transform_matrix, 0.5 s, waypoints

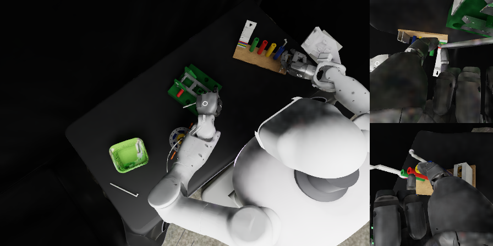R 387 -428 161, 89 -42 -19, -43 -90 0, 14, tips -40 -84 193, -38 -105 192, -22 -78 94, -2 -80 88, 17 -86 79. L 415 -56 118, 19 -53 -83, 92 -19 33, 10, tips -47 87 187, -48 107 188, -27 82 91, -7 83 86, 12 89 76. Camera 222 258 1208, 16 -11 -98, -59 -81 -1
right matrix: 0.175 -0.428 0.887 0.387 -0.079 -0.904 -0.421 -0.428 0.981 0.003 -0.192 0.161; gripper: 0.014; thumb: -0.040 -0.084 0.193; index: -0.038 -0.105 0.192; middle: -0.022 -0.078 0.094; ring: -0.002 -0.080 0.088; little: 0.017 -0.086 0.079
left matrix: 0.332 0.924 0.189 0.415 0.829 -0.190 -0.526 -0.056 -0.451 0.331 -0.829 0.118; gripper: 0.010; thumb: -0.047 0.087 0.187; index: -0.048 0.107 0.188; middle: -0.027 0.082 0.091; ring: -0.007 0.083 0.086; little: 0.012 0.089 0.076

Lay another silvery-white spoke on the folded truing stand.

right matrix: 0.174 -0.427 0.887 0.386 -0.079 -0.904 -0.420 -0.428 0.982 0.002 -0.191 0.161; gripper: 0.016; thumb: -0.040 -0.085 0.193; index: -0.038 -0.104 0.192
left matrix: 0.417 0.868 0.271 0.453 0.822 -0.233 -0.520 -0.112 -0.388 0.439 -0.810 0.107; gripper: 0.000
